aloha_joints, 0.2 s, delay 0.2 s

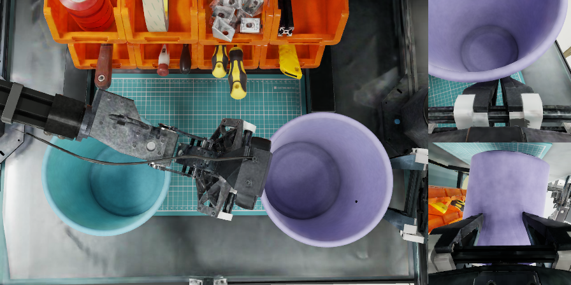R joints 90 -7 64 -69 82 -46, -141 -276 138, 21 92 -31, -97 15 -21, 61. L joints -14 18 6 7 21 -2, -128 -83 146, -15 -69 -71, -96 27 -7, 0. Camera -181 4 782, 18 -3 -98, -1 -100 2
[-0.244, 0.306, 0.110, 0.119, 0.371, -0.040, 0.00, 1.566, -0.127, 1.120, -1.209, 1.437, -0.795, 1.00]

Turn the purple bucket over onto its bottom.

[-0.216, 0.303, 0.075, 0.120, 0.358, -0.111, 0.00, 1.523, -0.106, 1.095, -1.187, 1.375, -0.824, 0.99]
